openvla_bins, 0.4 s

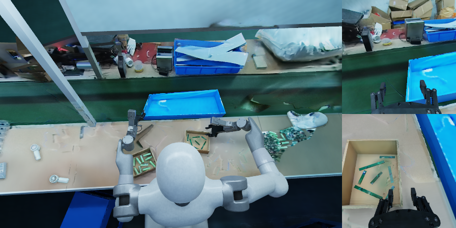R 244 114 1369, -71 20 68, 10 -92 38, 37. L -220 -15 1355, 8 -73 68, 100 8 -3, 70. Camera 1332, 0 -48 -88

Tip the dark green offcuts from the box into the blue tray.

111 133 143 127 127 128 65 128 128 128 128 128 128 255
